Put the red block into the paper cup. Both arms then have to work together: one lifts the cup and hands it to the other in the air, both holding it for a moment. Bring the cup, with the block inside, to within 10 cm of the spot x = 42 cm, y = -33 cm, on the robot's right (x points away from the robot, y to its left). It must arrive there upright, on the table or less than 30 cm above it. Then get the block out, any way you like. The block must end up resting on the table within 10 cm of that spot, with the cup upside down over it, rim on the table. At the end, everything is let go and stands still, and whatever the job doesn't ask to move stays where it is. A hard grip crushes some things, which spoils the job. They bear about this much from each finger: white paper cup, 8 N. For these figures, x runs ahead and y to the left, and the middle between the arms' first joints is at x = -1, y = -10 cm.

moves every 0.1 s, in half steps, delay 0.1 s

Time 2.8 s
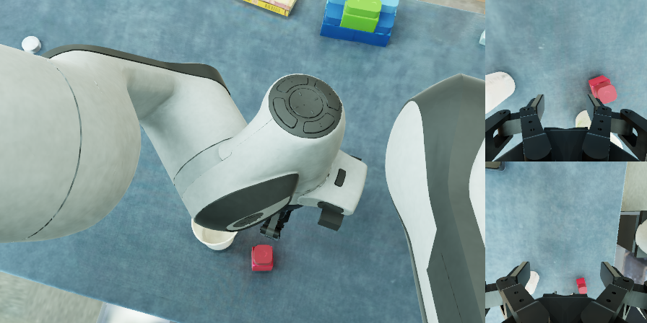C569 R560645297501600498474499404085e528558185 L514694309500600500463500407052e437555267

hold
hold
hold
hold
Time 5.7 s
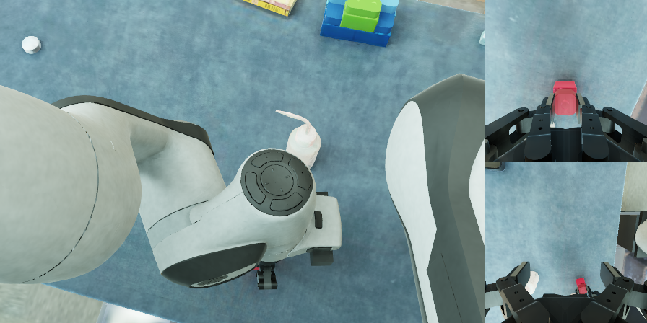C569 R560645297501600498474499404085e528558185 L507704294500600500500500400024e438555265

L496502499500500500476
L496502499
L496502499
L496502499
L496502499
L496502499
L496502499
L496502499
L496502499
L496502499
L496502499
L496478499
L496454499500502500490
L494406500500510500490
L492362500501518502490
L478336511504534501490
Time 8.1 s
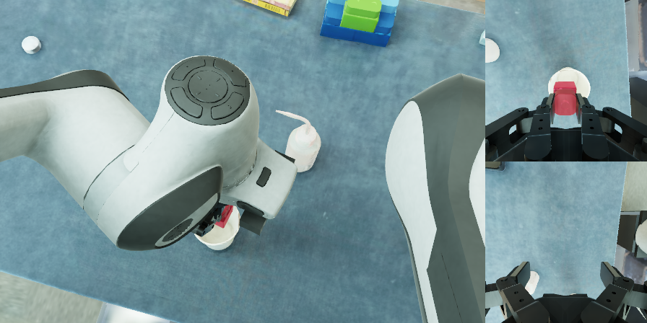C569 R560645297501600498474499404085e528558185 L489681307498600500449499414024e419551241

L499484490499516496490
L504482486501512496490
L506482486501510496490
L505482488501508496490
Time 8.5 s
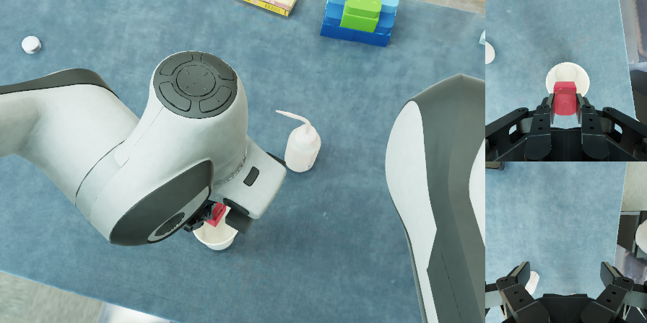C569 R560645297501600498474499404085e528558185 L489681307498600500447499415024e418551241

L505482488501506496490
L503484489
L501488489
L500494492
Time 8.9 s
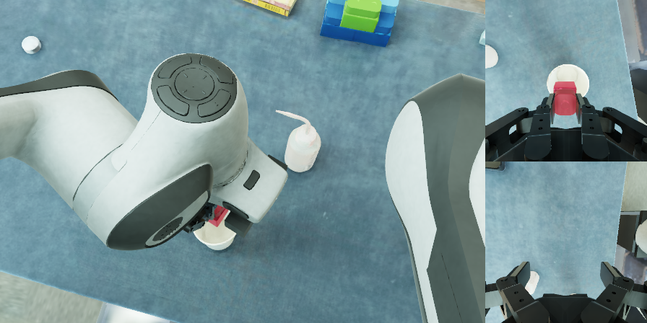C569 R560645297501600498474499404085e528558185 L489678307500600501444501417024e416551240

L498498494
L499502496
hold
hold
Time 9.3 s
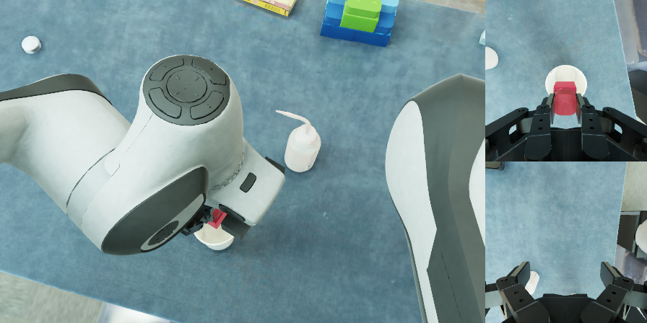C569 R560645297501600498474499404085e528558185 L489678306501600501444501417024e416551239

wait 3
L502502501
L502502501
L502502501
L502502501
L504522501
L504540501
L506564498
L508580500
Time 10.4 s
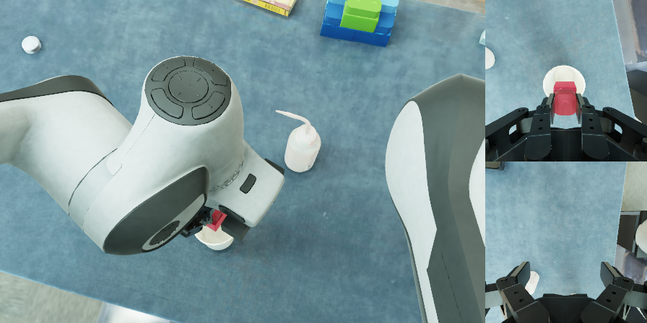C569 R560645297501600498474499404085e528558185 L489682306501600499445500417024e418551242

L506580498
L504570499
L504554501
L504540505
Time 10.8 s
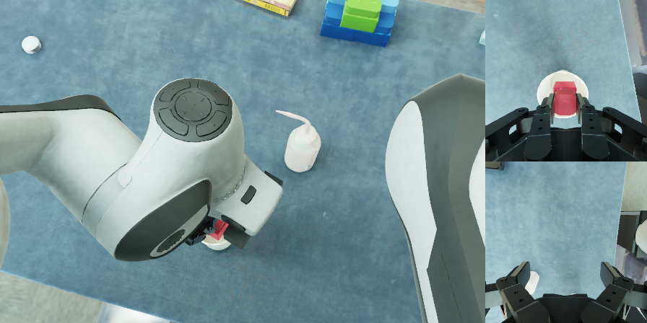C569 R560645297501600498474499404085e528558185 L489691304501600497444498417024e423550249

L502524508507500502490
L500514508507500502490
L501506510507500502514
L501504510506498500505
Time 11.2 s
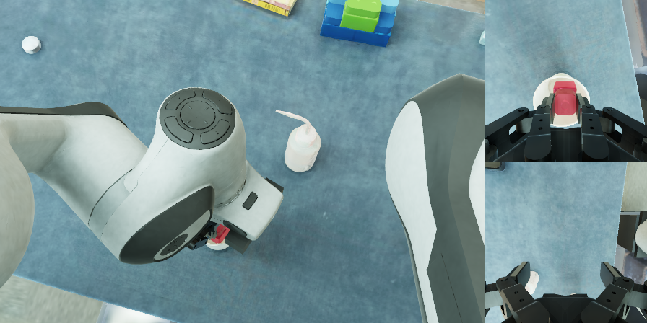C569 R560645297501600498474499404085e528558185 L489694304500600497444498417024e425551252

L501504510506498500505
L501504510506498500500
L500494508
L499482504
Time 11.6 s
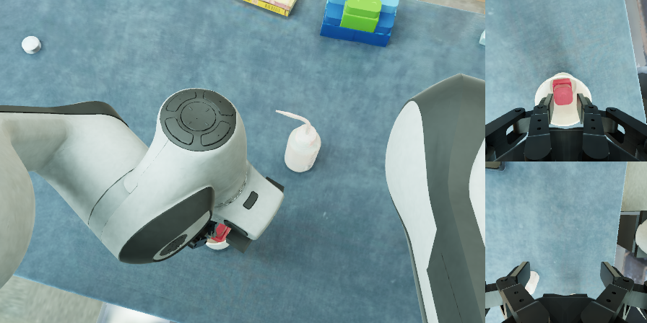C569 R560645297501600498474499404085e528558185 L490694305500600499444499417029e425551252

L499482502
L499482502
L499482502
L499484502
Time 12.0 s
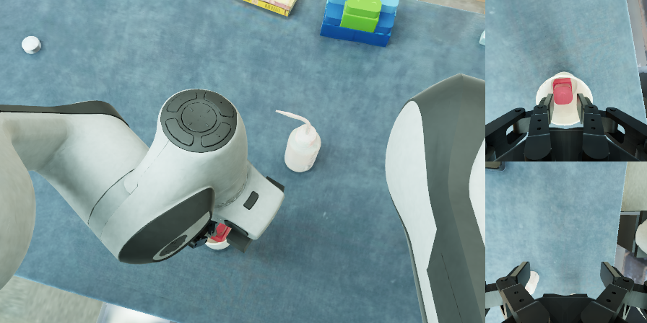C569 R560645297501600498474499404085e528558185 L490693305501600499444500417029e425551251

L498484501502500501540
L498488499501500502540
L498494499501500502540
L498498499500500500540
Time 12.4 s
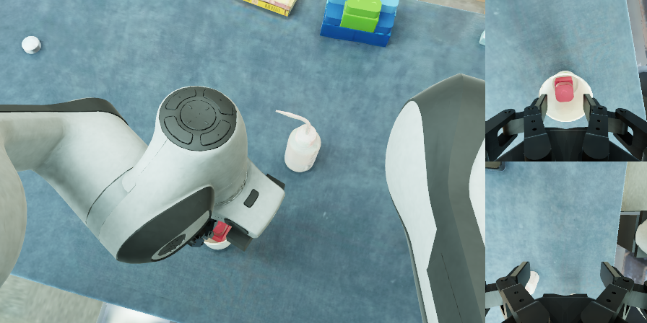C569 R560645297501600498474499404085e528558185 L490691306500600500444500417058e424551250

L498502499500500500527
L498504499498500501515
L498506499
L499504498
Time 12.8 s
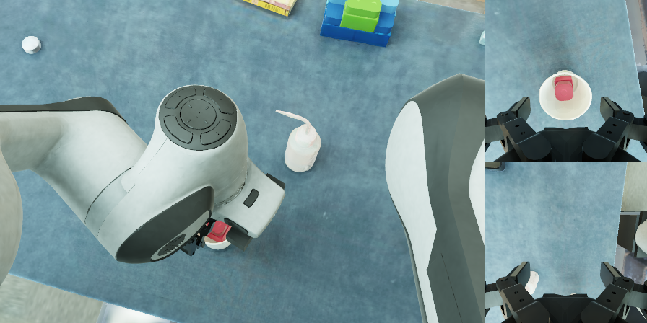C569 R560645297501600498474499404085e528558185 L489691305500600500444500417085e424551249

L500504500
L500504500
L500504500
L500504500
L500504500
L500504500
L500504500
L500518500
L500530500
L501548502
L502560506
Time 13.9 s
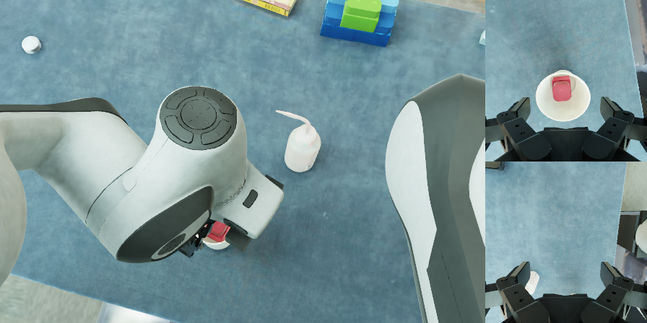C569 R560645297501600498474499404085e528558185 L489693305499600499444499417085e426551252

L502566506
L504566505
L507556502
L509546502
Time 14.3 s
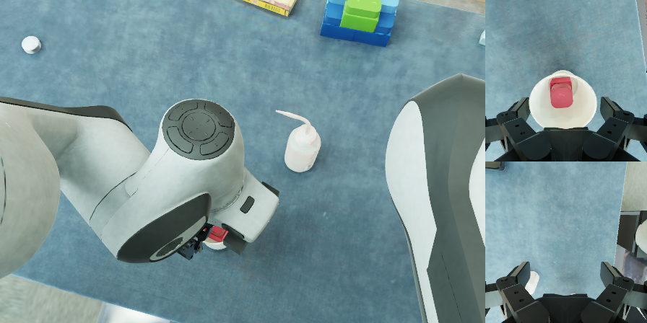C569 R560645297501600498474499404085e528558185 L488702306499600499444498417085e430552260

L511528501
L512514505
L512502507
L513498509
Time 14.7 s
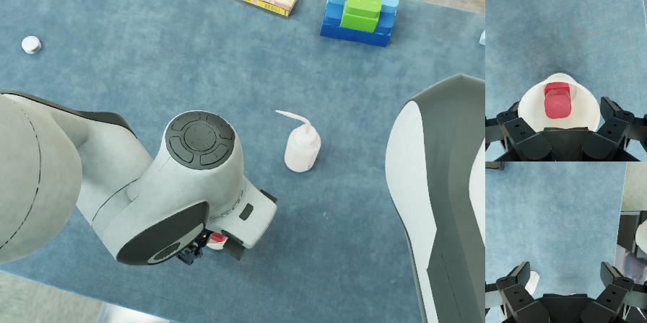C569 R560645297501600498474499404085e528558185 L488706305499600498444497417085e433553264

L513496509
L513496509
L510498507
L507498504
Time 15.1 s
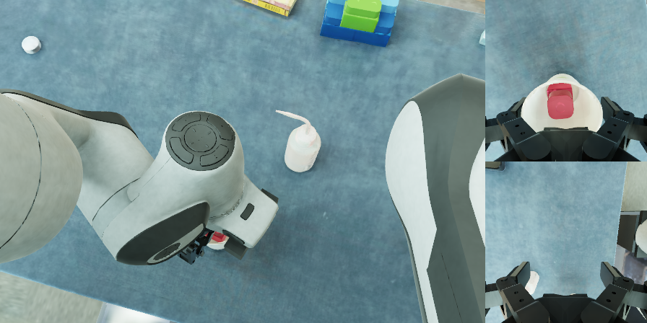C569 R560645297501600498474499404085e528558185 L489706306500600499444499417085e433553264

L503500503
hold
hold
hold
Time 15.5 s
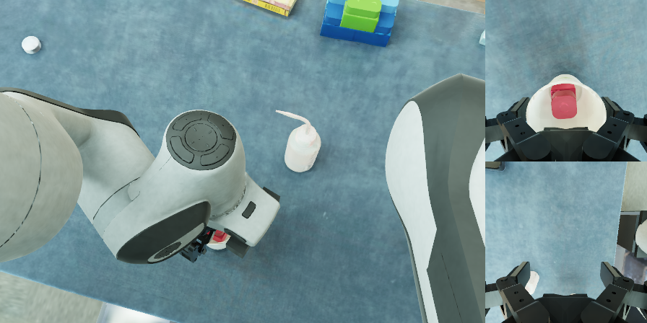C569 R560645297501600498474499404085e528558185 L489705306500600500444500417085e433553264

hold
R496504501504500507489 L501502498500500500483
R492508502506502513489 L501502498500500500483
R483516505512504526490 L501502498500500500484
R473524508517504537500
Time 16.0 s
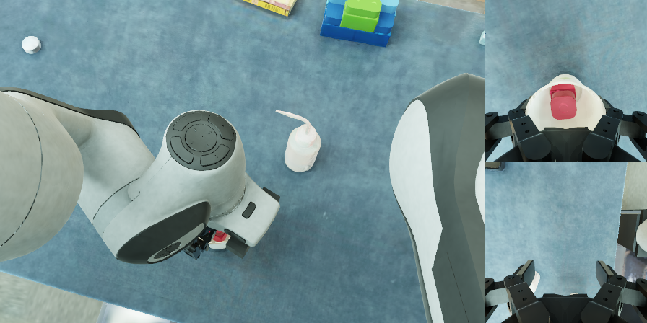C569 R559645298495600501472500404074e529558184 L489706306500600500444500417067e433553265

R463532509523504550500
R457538508528506559500 L499500498
R451542510531506564500 L502484499
R449542511534506565500 L504470501
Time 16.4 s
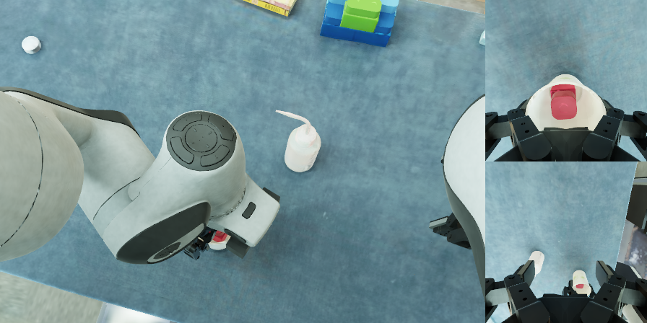C569 R555649300467593514467503406074e534558183 L489706306500600500444500417067e433553264

R447542511534508565500 L511438501
R447540511534508565500 L513406502
R450540513532508566500 L524374505
R452540514531508564500 L535352506
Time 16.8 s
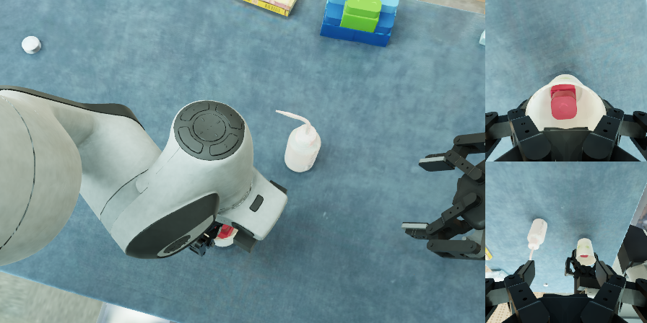C569 R549653301442576529462507408074e542559182 L492699308499600499446499416067e431552260

R455544517531510564500 L554350505
R459548518529510562500 L568358503
R461552518526510561500 L584376503
R463552517526508561500 L597394503
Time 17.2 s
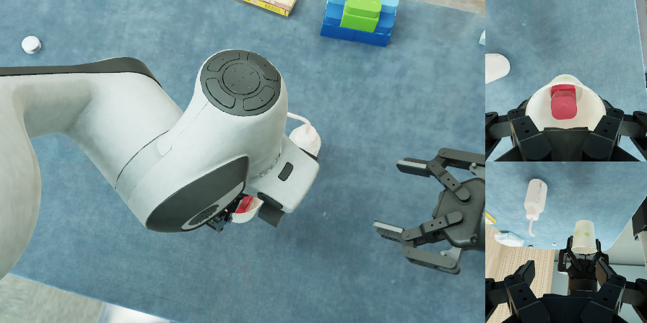C569 R542657303422545544454508411074e552558188 L501679312499600502445502417067e426551251

R465552516526506559500e537454729 L599412503
R472556517525508557500e452460864 L599426503494500500500
R483562520521508552500 L582446501494502502500
R490574524522508546500e362576999 L565462500494502502500
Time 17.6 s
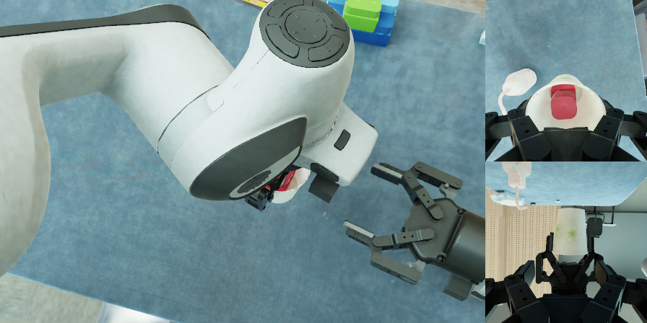C569 R534658303415506552448504415074e557556214 L515666314501600502445503417067e427551251

R492580523520506540500e382624959 L541480496495502504500
R489586520518506541500e423664902 L521488492495502504500
R491588513513506538500e464670813 L507492488
R497584505507506531500 L502492485
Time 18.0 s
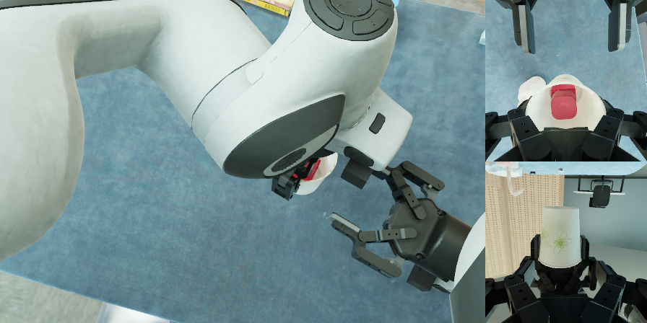C569 R530662306417483553446503416074e546562257 L520665316501600501445502417067e429551255

R507558504503506516500 L498490486
R514524511504504507500 L498488486
R515500516505504503500 L500488487
R511490518506504500500 L500490492
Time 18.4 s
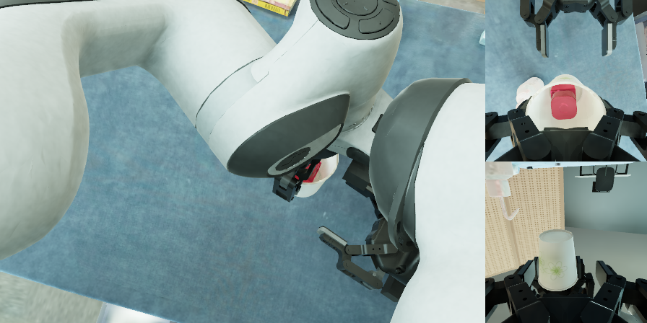C569 R530670305419477553445499416074e545577278 L521664314500600500444500417067e430551255

R508492514504504501500 L496492495
R507492510 L494496500
R505494509 L492496502
R504494505 L494496502
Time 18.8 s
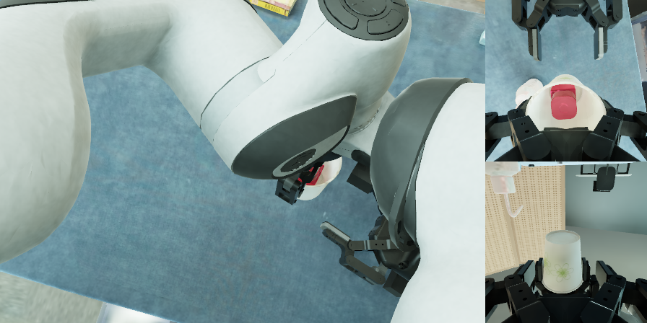C569 R531669306419477554444500417074e546577278 L521664314500600500444499417067e429551255

R501496504 L496498499
L497498497
L497500497
L497502497
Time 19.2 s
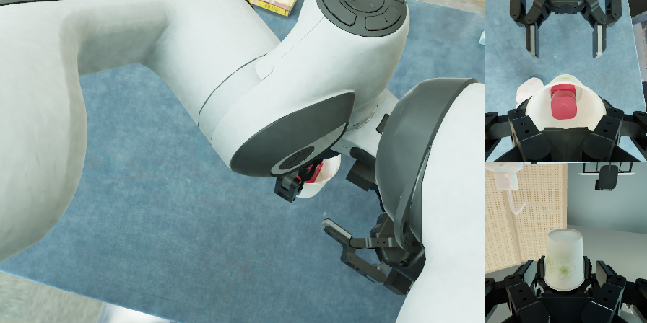C569 R532669306420476554444500417074e546577277 L521663314500600500444500417067e429551255

L497502497
L495504497
L495504497
L498502499
hold
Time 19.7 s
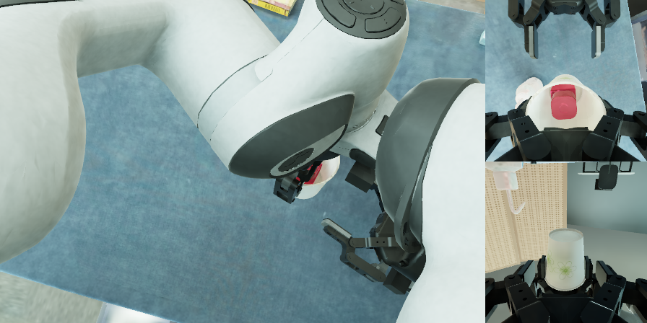C569 R532669306420476554444500417074e546577277 L520663314499600500444500417067e429551255

hold
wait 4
R481504512
R461504524
R434504538
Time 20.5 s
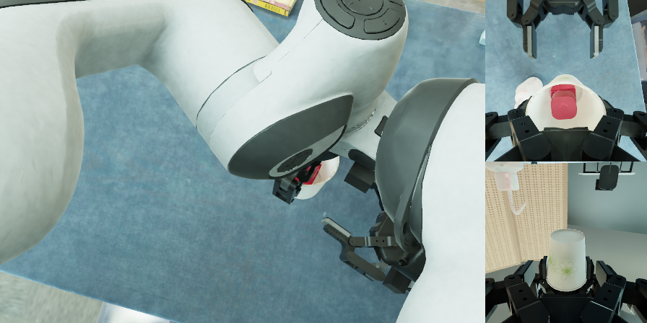C569 R530670309420476555443500418074e544576277 L520663314500600500444500417067e429551254

R413502546
R412498540
R418494534
R440492524
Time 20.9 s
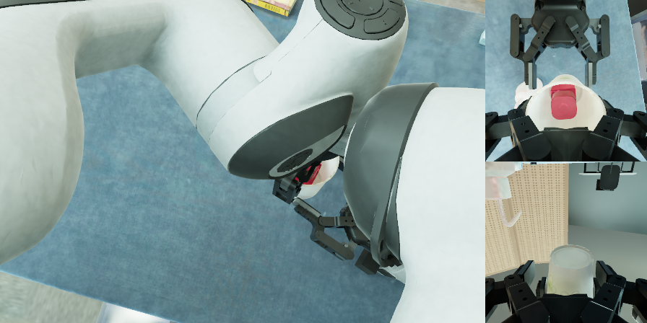C569 R518670316419476554444500417074e540575276 L520663314500600500444500417067e429551254

R457492517e488478479
R475494507e499484482
R488494501
R495494497
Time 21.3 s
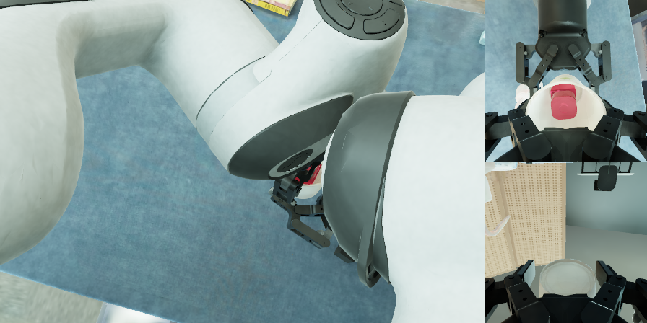C569 R514670318419476553445501417074e538573275 L520663314500600500444500417067e429551254

R499496496
R501496496
R501498496
R499496496
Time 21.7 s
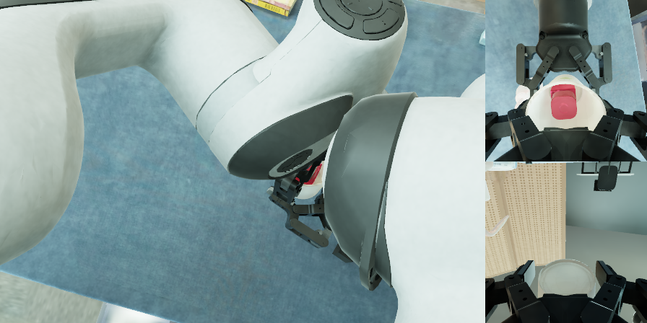C569 R514670318419476554444500417074e538573274 L520663314500600500444500417067e429551254

hold
hold
hold
hold
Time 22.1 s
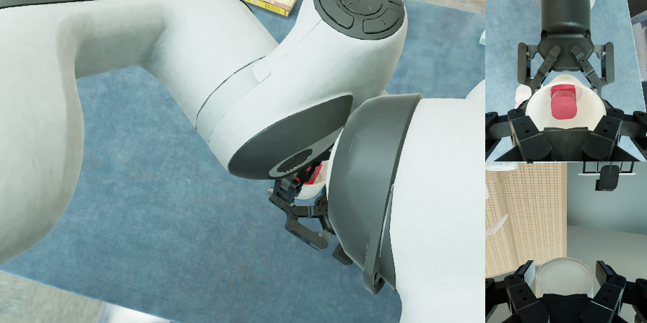C569 R514669318420476555444500417074e538572274 L520663314500600500444500417067e429551254

hold
hold
hold
R502504499500500500488
R504504499500500500488
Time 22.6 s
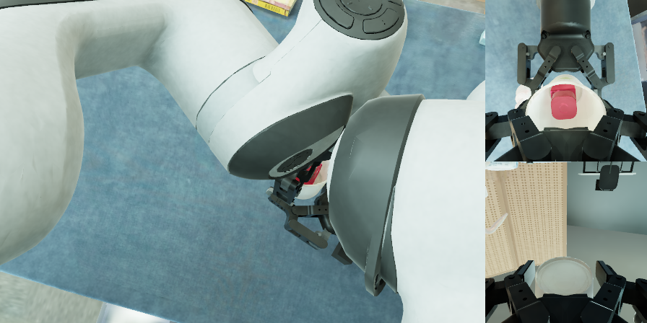C569 R514669318420476555444500417074e538572273 L520663314500600500444500417067e429551254

R504504499500500500489
R502504499
R502504499500498500490
R499504498500498500490
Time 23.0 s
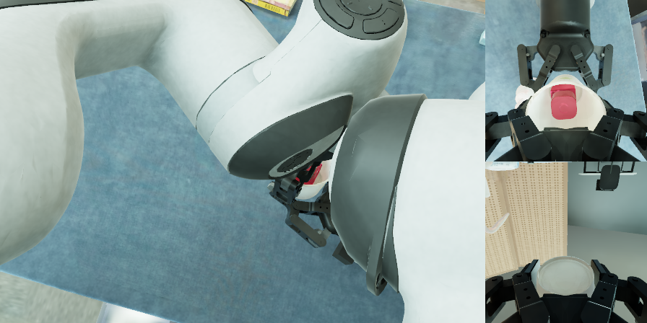C569 R514669318420476555443500418057e538572273 L520663314500600500444500417067e429551254

R499504498500498500491
R499504498
R501504498
R501504498
R501504498
R501504498
R501504498
R501504498
R501504498
R502504499
R502504499
hold
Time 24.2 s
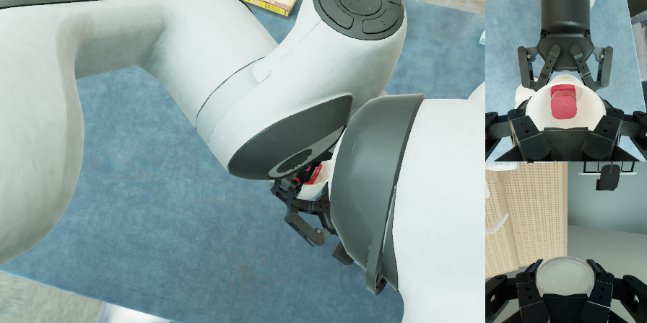C569 R514669318420476555443500418053e538572274 L520663314500600500444500417067e429551254

hold
hold
hold
hold
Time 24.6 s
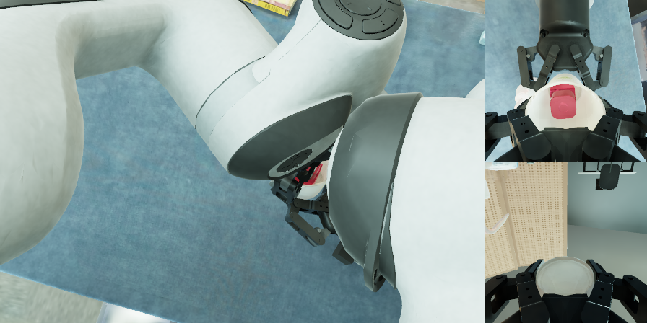C569 R514670318420476554444500417053e538573274 L520664314500600500444500417067e429551254

L502500499500500500518
L502498499500500500518
L502498499500500500516
hold
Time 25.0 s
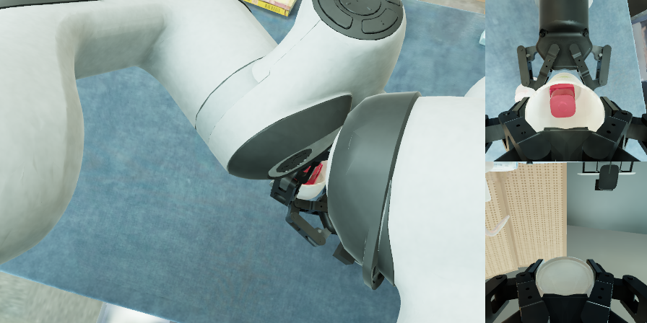C569 R515671318420476555444499417053e538573275 L520664314500600500444500417085e429551254

R498494499
R498492499
R498492499
R498492501
R498492501
R498492501
R498492499
R498492499
R498492499
R498492499 L499480498
R498494499 L499460498
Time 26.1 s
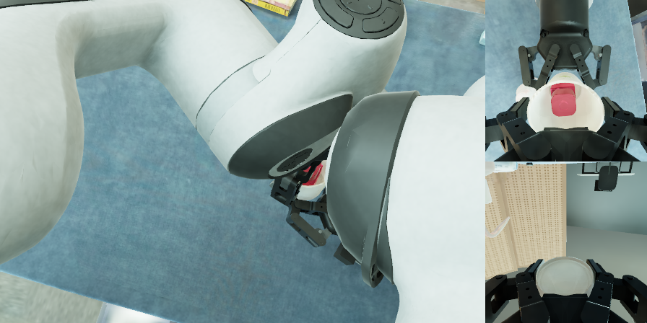C569 R515670318419476554444500417053e538573275 L520663314500600500444500417085e429551254

R498496499 L494424500
L487394498
R513500502 L447394503
R528502509 L407406508
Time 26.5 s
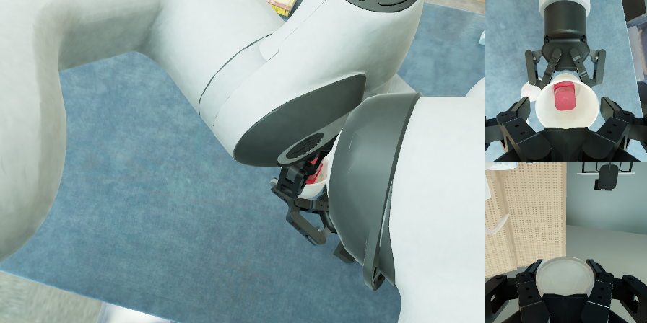C569 R515670318419476554444500417053e539573274 L521652314500600500444500417085e425551250

R558502521 L367434514
R585502534 L341460513
R610504547 L336480508
R624510555496498501500 L340490501
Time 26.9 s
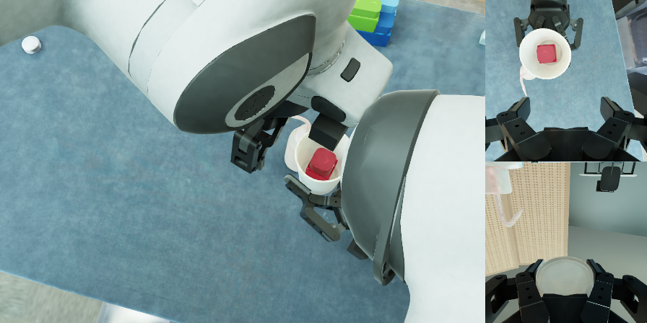C569 R523668321420476555443503418053e542573274 L503642318500600500444500417085e417551240

R622518554e551548539 L370494496
R615526550494496502500e550556544 L398496492
R591530540494494502500 L435500490
R570530532495494504500 L459504489
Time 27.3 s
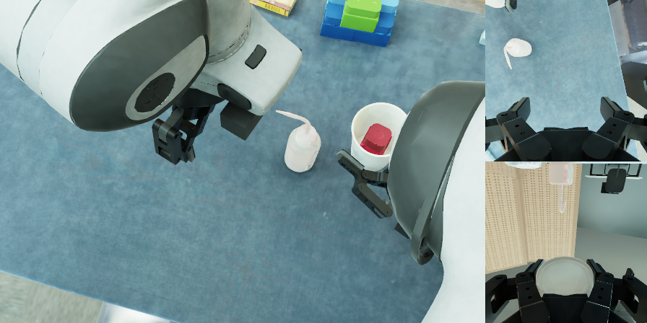C569 R543667328421477557441504420053e549575276 L488640319500600500444501417085e410553231

R538530522495492504500 L476506490
R515528514493492506500 L481508491
R503526510493492506500 L483506492
R498522507493492506500 L483506492
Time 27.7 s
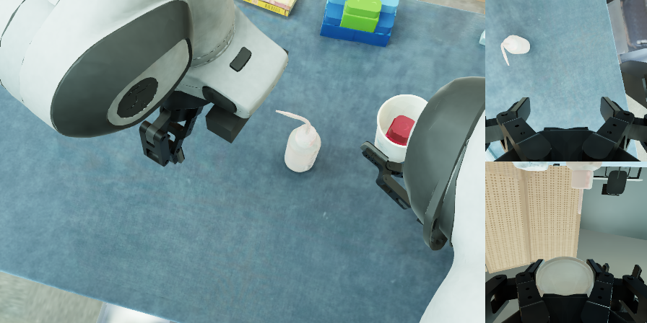C569 R547668330420478556441504419053e551578277 L487640318500600500444500417085e409553229

R498520507495494506500 L484504494
R500520506495494506500 L488502495
R500520506495494506500 L493500496
R502516506 L497498497
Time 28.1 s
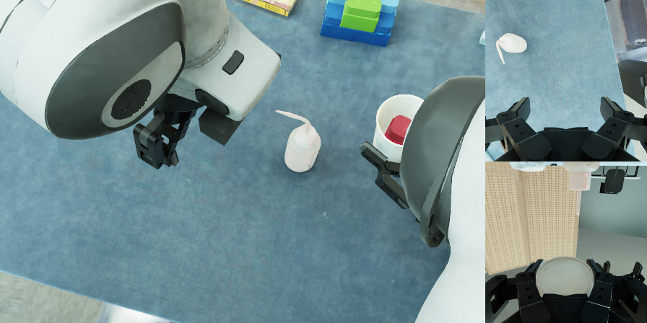C569 R546669330420477555443502418053e551579279 L485641318500600500444500417085e408553229

R503510503
R505502503
R505496503
R505492503
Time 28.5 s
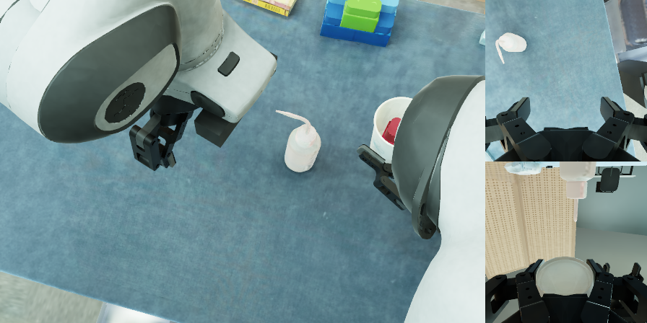C569 R546671330419477554445500417053e551582281 L485641317500600500444500417085e408554228

R502492501
R501492502
R499492502
R497492503
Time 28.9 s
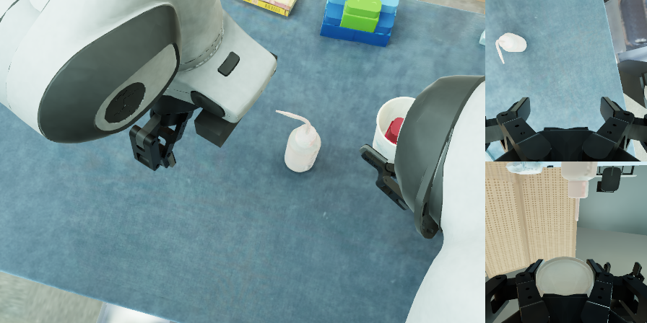C569 R547671330419477554445500417053e552582281 L485641317500600500444500417085e408554228

R497494503
R497494503
R499494502
R499496502
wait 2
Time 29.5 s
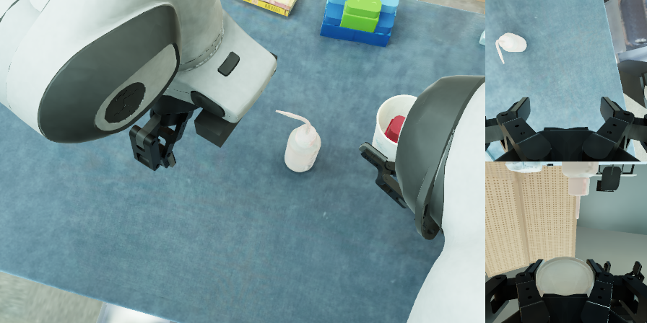C569 R546670331419476554445501417053e552582281 L485641317500600500444500417085e408554228

hold
hold
hold
hold
hold
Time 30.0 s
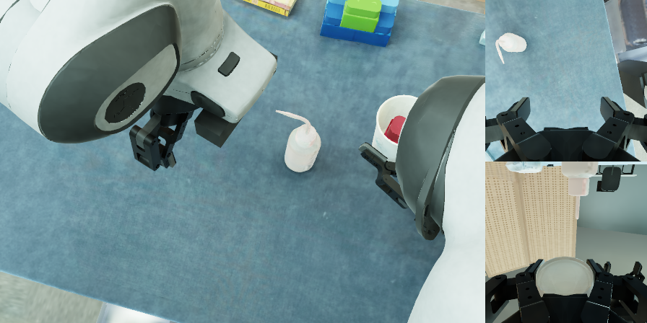C569 R546670330419477554444500417053e552581280 L485641317500600500444500417085e408554228

hold
hold
hold
hold
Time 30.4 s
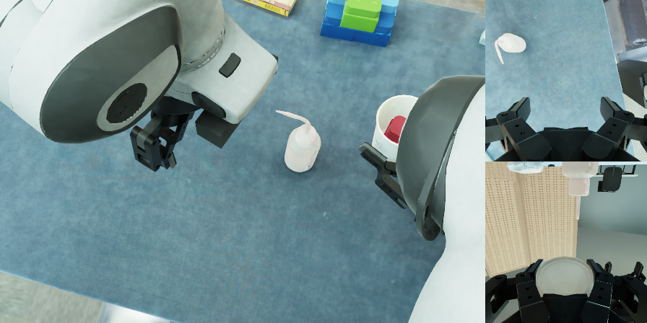C569 R546670331419477555444501417053e551581280 L485641317500600500444500417085e408553228

hold
R496498495493500504500
R493498490486500510500
R489502478469502515500
R487506468458502519500
R482528451440502522500
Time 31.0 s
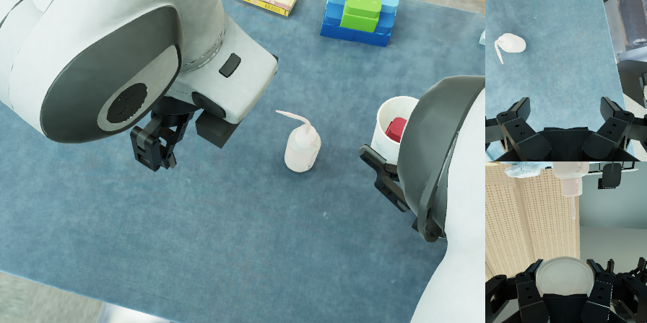C569 R546672329421479557444486418053e551580279 L485641317500600500444500417085e408553228

R480544437428502525500
R477572421417500528500
R474594412409500531500e496498499
R474598410405498532500e496500499
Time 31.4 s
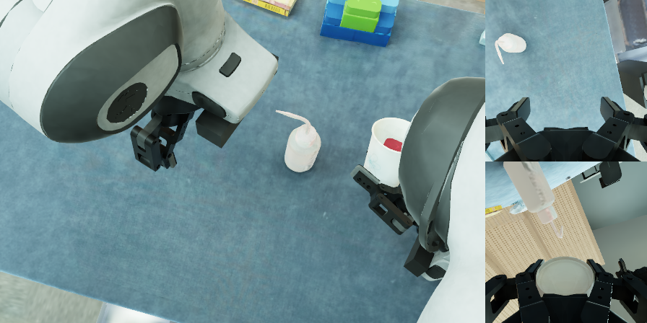C569 R543682320424493565448446434053e550577277 L485641317500600500444500417085e408553228

R476590411404496534500
R478578425408494533500
R480572437411492532500
R485560456421490529500
